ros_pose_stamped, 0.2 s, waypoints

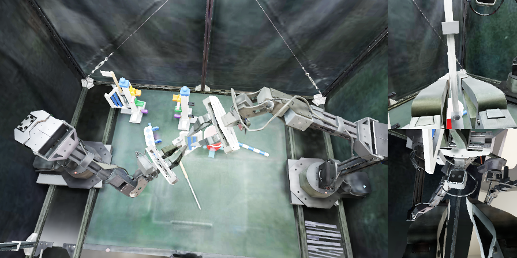R 3 29 405, -23 73 -65, -88 -44 -18, 22. L 34 57 271, 65 -72 25, -75 -65 8, 8. Camera -229 14 984, 42 2 -91, 8 -100 1
right_pose: {position: {x: 0.0026, y: 0.0287, z: 0.4055}, orientation: {x: -0.792, y: 0.443, z: 0.308, w: 0.286}}
right_gripper: {position: 0.0217}
left_pose: {position: {x: 0.0336, y: 0.0568, z: 0.2712}, orientation: {x: 0.568, y: -0.225, z: 0.710, w: 0.352}}
left_gripper: {position: 0.0077}

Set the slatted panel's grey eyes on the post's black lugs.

right_pose: {position: {x: 0.0411, y: 0.0205, z: 0.3842}, orientation: {x: -0.806, y: 0.490, z: 0.238, w: 0.234}}
right_gripper: {position: 0.0219}
left_pose: {position: {x: 0.0337, y: 0.0569, z: 0.2711}, orientation: {x: 0.568, y: -0.225, z: 0.710, w: 0.351}}
left_gripper: {position: 0.0000}
